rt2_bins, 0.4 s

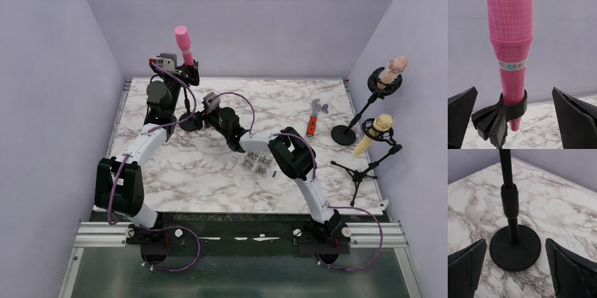R 470 159 127, 71 71 -3, 71 -71 0, 66. L 486 191 372, 92 -21 32, -24 -97 5, 87. Camera -186 60 936, 51 -1 -86, 0 -100 1

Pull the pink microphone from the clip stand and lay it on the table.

0 139 143 124 123 133 129 63 143 126 143 126 115 130 30
